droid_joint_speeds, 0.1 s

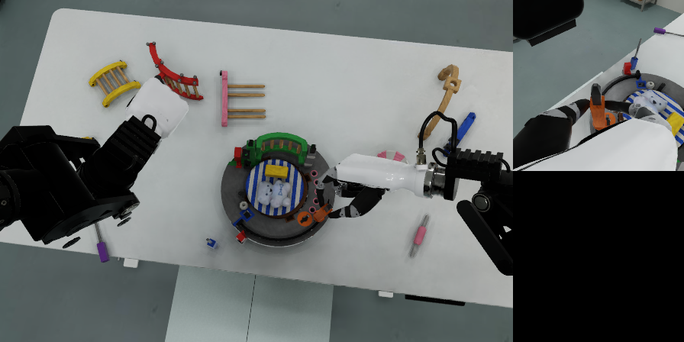R joints 52 -43 33 83 -88 41 29, 323 -100 113, -61 61 -50, 71 70 -1, 14, tips -25 137 200, -32 171 214, -39 127 163, -60 130 156, -82 134 150. L joints -124 18 63 -103 50 12 27, 445 198 121, -1 14 -99, 93 -36 -6, 30, tips 28 114 189, 30 180 200, 37 127 148, 58 132 142, 80 136 135. Camera 184 -1 773, 29 4 -96, 9 -100 -1

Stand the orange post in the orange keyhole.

[0.05, 0.09, -0.01, -0.01, 0.06, 0.12, -0.15, 1.00, 0.000, 0.000, 0.000, 0.000, 0.000, 0.000, 0.000, 0.000, 0.000, 0.000, 0.000, 0.000, 0.000, 0.000, 0.000, 0.00, 0.00, 0.00, 0.00, 0.00, 0.00, 0.00, 0.61, 0.000, 0.000, 0.000, 0.000, 0.000, 0.000, 0.000, 0.000, 0.000, 0.000, 0.000, 0.000, 0.000, 0.000, 0.000]
